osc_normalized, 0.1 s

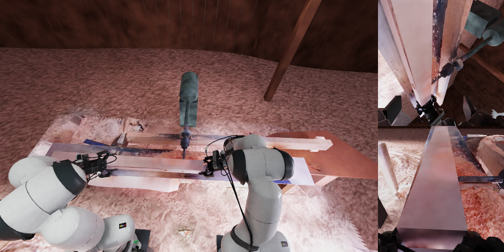R 458 -94 33, 1 87 -49, 100 -1 1, 77. L 393 410 184, 54 -71 -45, 71 10 69, 90. Camera -89 -41 1150, 63 3 -77, 6 -100 1

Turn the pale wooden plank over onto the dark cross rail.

[-0.005, -0.002, -0.009, 0.003, 0.000, 0.005, -1.00, 0.001, 0.003, 0.013, -0.002, 0.015, 0.000, -0.99]
